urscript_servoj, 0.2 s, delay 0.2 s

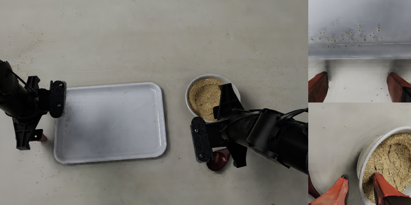R joints 35 89 -38 -27 21 -42, 279 -144 61, 44 9 -89, 88 16 45, 30. L joints -6 108 -56 -7 44 91, 312 260 18, 2 -6 -100, -100 0 -2, 67. Camera 64 9 642, 42 -2 -91, -4 -100 0
servoj([0.6114, 1.5614, -0.6620, -0.4694, 0.3621, -0.7274]) # right
rq_move(179) # right
servoj([-0.1043, 1.8767, -0.9816, -0.1248, 0.7648, 1.5944]) # left
rq_move(84) # left

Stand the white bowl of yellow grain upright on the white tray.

servoj([0.5858, 1.6110, -0.6677, -0.4755, 0.3282, -0.7402]) # right
rq_move(222) # right
rq_move(82) # left
